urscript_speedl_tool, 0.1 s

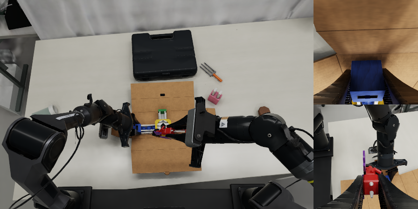R 29 551 162, -81 56 15, 14 -6 99, 17. L -93 843 259, 46 89 2, -3 0 100, 32. Camera 868, -2 92 39, 100 2 0

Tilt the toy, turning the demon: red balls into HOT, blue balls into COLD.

speedl(in_tool([0.000, 0.000, 0.000, 0.00, 0.00, 0.00]), a=5) # right
rq_move(255) # right
speedl(in_tool([0.003, -0.002, 0.010, 0.00, 0.00, 0.00]), a=5) # left
rq_move(142) # left
